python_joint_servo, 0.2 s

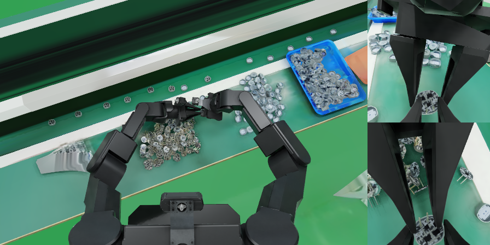R joints -49 24 51 -67 -42 56 55, 502 -88 81, 11 47 -88, 99 -8 8, 28. L joints 43 -9 -43 49 22 -59 2, 499 -66 94, 9 -97 -22, -99 -10 3, 15. Camera 27 -2 1226, 35 0 -94, -2 -100 0
right.servo_j([-0.861, 0.426, 0.897, -1.162, -0.730, 0.974, 0.968])
right.gripper.move(0.028)
left.servo_j([0.750, -0.165, -0.751, 0.857, 0.381, -1.034, 0.038])
left.gripper.move(0.015)

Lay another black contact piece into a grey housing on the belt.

right.gripper.move(0.023)
left.servo_j([0.746, -0.203, -0.741, 0.895, 0.412, -1.056, 0.011])
left.gripper.move(0.016)
